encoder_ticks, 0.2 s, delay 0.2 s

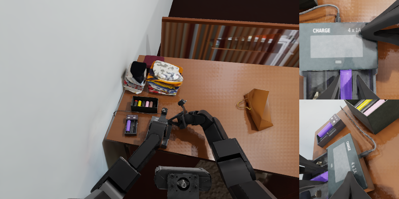R joints -39 7 19 -37 -53 57 55, 531 -28 44, 11 88 -46, 76 -38 -53, 0. L joints 24 -2 -38 85 10 24 -78, 471 17 41, 43 -11 -90, -25 -97 0, 24. Camera 0 48 871, 63 4 -77, 5 -100 -1
1599,2127,2259,1623,1442,2691,2679,0,2323,2030,1612,3017,2167,2326,1161,24

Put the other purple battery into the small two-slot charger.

1612,2131,2264,1638,1449,2689,2682,0,2324,2016,1603,3013,2183,2336,1182,23
